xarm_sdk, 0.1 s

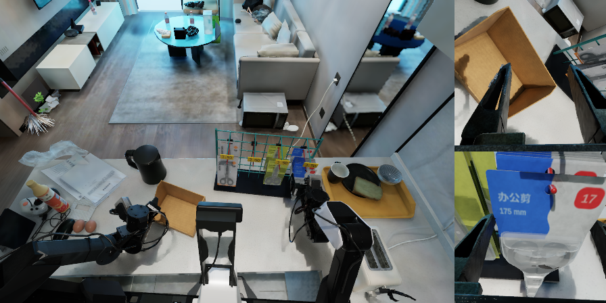R 453 -314 269, 98 -5 -21, -5 -100 0, 83. L 291 263 300, 86 7 -50, 41 -68 61, 47. Camera -43 -19 1051, 62 2 -79, 6 -100 1
right.set_servo_cartesian([453.4, -314.3, 269.3, 179.7, -78.1, -2.5])
right.set_gripper_position(703)
left.set_servo_cartesian([291.0, 262.9, 300.2, 129.5, -38.2, 67.7])
left.set_gripper_position(399)

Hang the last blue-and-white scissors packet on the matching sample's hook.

right.set_servo_cartesian([461.2, -315.3, 269.7, 181.3, -78.6, -4.2])
right.set_gripper_position(359)
left.set_servo_cartesian([290.9, 262.9, 300.0, 129.5, -38.2, 67.7])
left.set_gripper_position(407)
